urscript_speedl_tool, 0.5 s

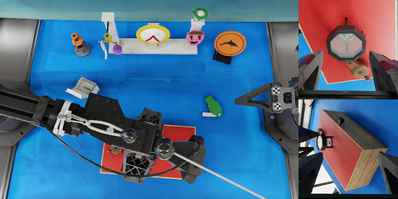R 223 482 139, -85 53 9, 53 81 26, 68. L -20 536 36, -4 100 1, -29 -1 -96, 56. Camera 687, -1 96 28, 100 1 0

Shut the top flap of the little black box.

speedl(in_tool([0.000, 0.000, 0.000, 0.00, 0.00, 0.00]), a=5) # right
rq_move(7) # right
speedl(in_tool([-0.158, -0.019, -0.025, 0.01, 0.01, 1.07]), a=5) # left
rq_move(163) # left
